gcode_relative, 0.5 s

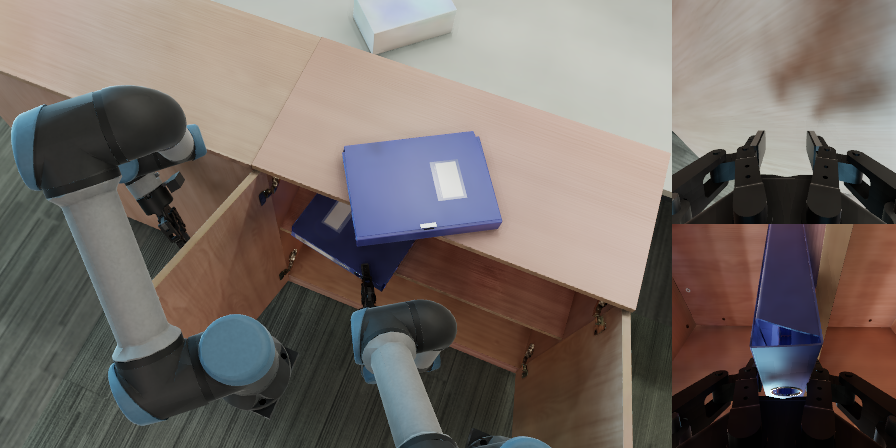R 415 160 -382, 88 48 -1, 0 -1 -100, 34. L 232 574 -152, -39 -69 -61, -54 -37 76, 40. Camera -133 15 1213, 37 16 -91, 39 -92 0

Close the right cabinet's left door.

T1 G91 G1 X-102.8 Y-14.5 Z79.8 A-11.6 B3.3 C10.7 S0.0
T2 G91 G1 X0.0 Y0.0 Z0.0 A0.0 B0.0 C0.0 S39.8
